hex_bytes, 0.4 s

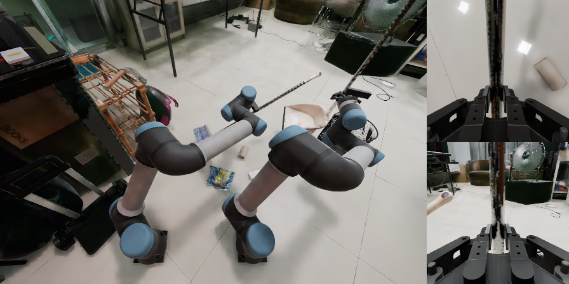R 701 503 733, 41 18 90, 91 0 -41, 17. L 178 724 754, 0 95 32, 44 29 -85, 18. Camera 980, 1 78 62, 100 -2 0

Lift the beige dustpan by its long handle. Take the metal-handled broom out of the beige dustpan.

7097C28298717EF7F2FFE7BD7EE90082277C7F8FFC
